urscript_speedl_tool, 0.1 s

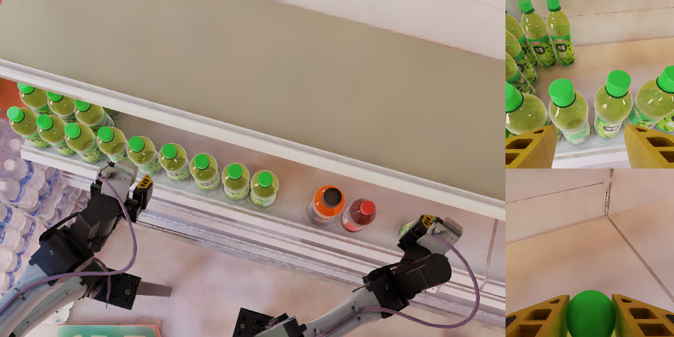R 397 1294 161, 55 43 72, 79 0 -61, 30. L -245 1245 261, 33 50 80, 92 -1 -38, 50. Camera 1495, 0 98 22, 100 0 0

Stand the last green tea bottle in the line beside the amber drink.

speedl(in_tool([0.096, 0.001, -0.047, 0.00, -0.04, 0.01]), a=5) # right
rq_move(255) # right
speedl(in_tool([0.000, 0.000, 0.000, 0.00, 0.00, 0.00]), a=5) # left
rq_move(120) # left
